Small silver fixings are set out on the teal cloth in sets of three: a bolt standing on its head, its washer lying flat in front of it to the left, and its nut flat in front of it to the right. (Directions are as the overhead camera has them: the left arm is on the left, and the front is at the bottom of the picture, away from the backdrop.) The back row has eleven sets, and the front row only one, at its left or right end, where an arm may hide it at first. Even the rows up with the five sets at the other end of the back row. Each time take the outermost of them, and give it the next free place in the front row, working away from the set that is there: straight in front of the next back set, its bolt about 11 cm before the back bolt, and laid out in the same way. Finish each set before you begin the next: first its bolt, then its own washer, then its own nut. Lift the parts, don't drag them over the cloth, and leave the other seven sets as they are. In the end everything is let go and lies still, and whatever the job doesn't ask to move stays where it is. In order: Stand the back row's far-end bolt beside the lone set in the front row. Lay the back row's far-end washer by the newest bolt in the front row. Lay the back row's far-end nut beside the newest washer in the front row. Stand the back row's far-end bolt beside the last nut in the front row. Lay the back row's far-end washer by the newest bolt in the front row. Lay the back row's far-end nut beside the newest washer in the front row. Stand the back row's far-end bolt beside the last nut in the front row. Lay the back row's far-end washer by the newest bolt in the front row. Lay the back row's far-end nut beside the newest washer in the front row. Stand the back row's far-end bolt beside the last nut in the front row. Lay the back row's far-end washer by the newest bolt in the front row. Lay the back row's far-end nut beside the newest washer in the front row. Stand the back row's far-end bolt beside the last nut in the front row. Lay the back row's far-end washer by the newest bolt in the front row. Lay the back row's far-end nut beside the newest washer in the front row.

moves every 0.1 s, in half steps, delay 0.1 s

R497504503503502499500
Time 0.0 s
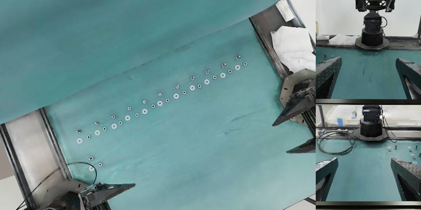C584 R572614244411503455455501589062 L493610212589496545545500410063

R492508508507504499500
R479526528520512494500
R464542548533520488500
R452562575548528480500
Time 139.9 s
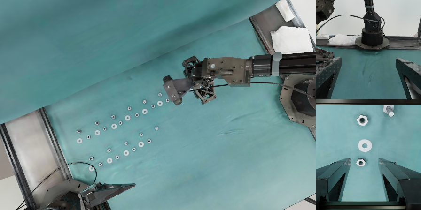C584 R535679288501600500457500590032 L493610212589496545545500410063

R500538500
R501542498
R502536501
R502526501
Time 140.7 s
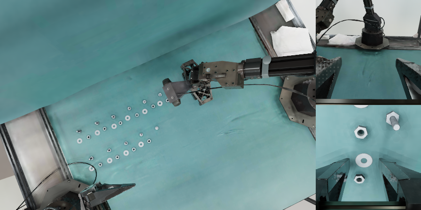C584 R535688288501600500457500590032 L493610212589496545545500410063

R502506501
R503506499
R503506499
R502506501
R502506501
R503506499
R503506499
R503506499
R503506499500500500467
R503506499500500500467
R504506500500500500481
R503506499500500500482
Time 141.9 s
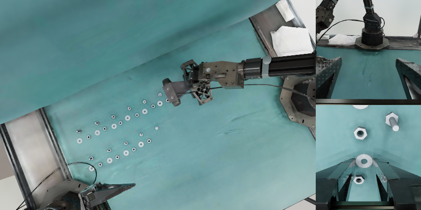C584 R535688288500600500457500590019 L493610212589496545545500410063

R503506499500500500482
R502504501500500500482
R503506499
R503506499
R504506500
R504506500
R502506501
R503506499
R502506501
R504506500
R504506500
R504496500
R504488500
R503470499
R503452499
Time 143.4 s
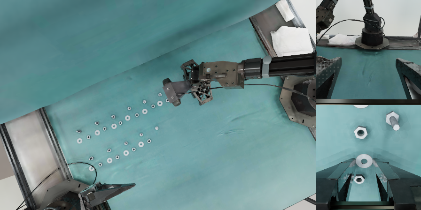C584 R535688288502600500457500590019 L493610212589496545545500410063

R488438488
R473430477500498504490
R449440441500492504490
R430450406499486506490
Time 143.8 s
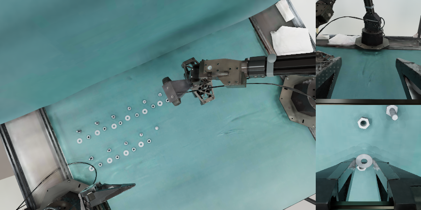C584 R534681287504600500457501590019 L493610212589496545545500410063

R411464374499482506490
R408478360499480502490
R404482356499480502490
R403484357498480504490
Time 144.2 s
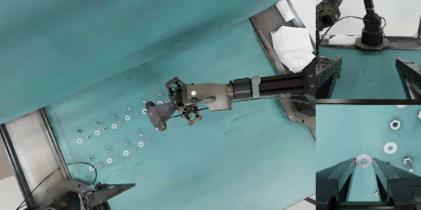C584 R520677268503600501448501585019 L493610212589496545545500410063

R410486367498482504490
R418484377498484504490
R438486407500488504490
R457486433500492504490
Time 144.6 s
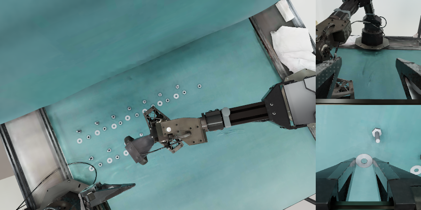C584 R506677247503600501439501579019 L493610212589496545545500410063

R476488461
R484484478
R490482487
R494480489498500506490
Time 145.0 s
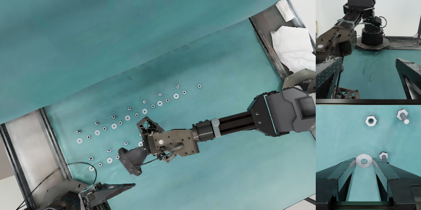C584 R502679242503600502437501577019 L493610212589496545545500410063

R496480489
R495478487
R496478489
R496478489
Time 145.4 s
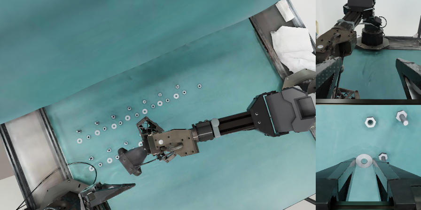C584 R502679242503600502437501577019 L493610212589496545545500410063

R498494490
R497508492
R498522495
R499530497
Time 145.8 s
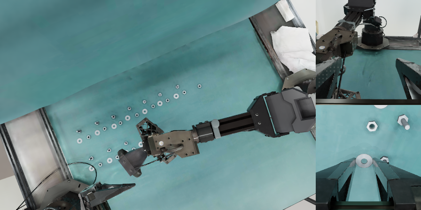C584 R501680240501600501436500577019 L493610212589496545545500410063

R503538499
R504540500
R506538502
R506534502
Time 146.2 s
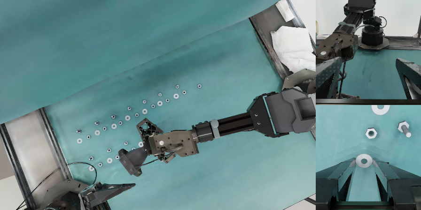C584 R500683240499600500436499577019 L493610212589496545545500410063

R506526502
R506520502
R507518503
R506518501
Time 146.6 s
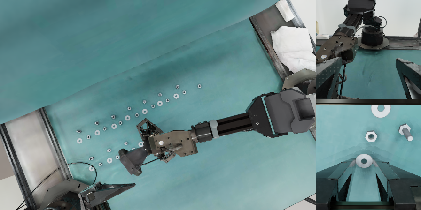C584 R500685240499600500436499577019 L493610212589496545545500410063

R506514501
R504508502
R503504499500500500514
R501502498500500500508
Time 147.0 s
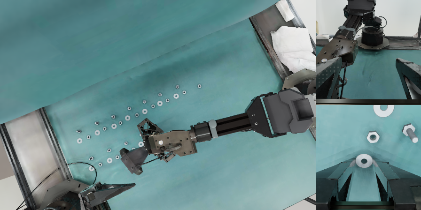C584 R501687240501600501436500577019 L493610212589496545545500410063

R498498499500500500506
hold
hold
R496496498
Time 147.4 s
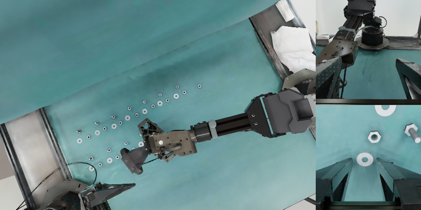C584 R502687240502600501436500577027 L493610212589496545545500410063

R497496501
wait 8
R499492502
R500486500
R497468501
R497456501
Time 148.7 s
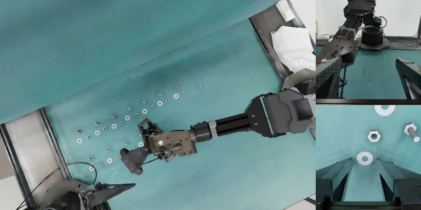C584 R502686240502600501436500577027 L493610212589496545545500410063

R504446506499504502500
R508442512498506504500
R528446541498516504500
R548458569499526502500
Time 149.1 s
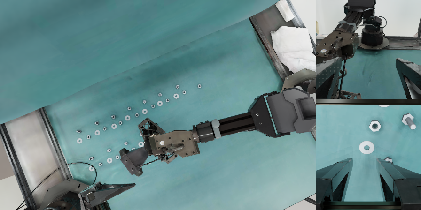C584 R503681241502600501438501578027 L493610212589496545545500410063

R567470601501538503500
R579478624500546504500
R587484630500548504500
R595490628499548502500
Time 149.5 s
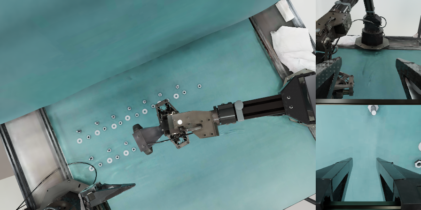C584 R515677256502600500457500590027 L493610212589496545545500410063

R596496625500546500500
R598500621500546500500
R586506607500542500500
R578510597500538500500
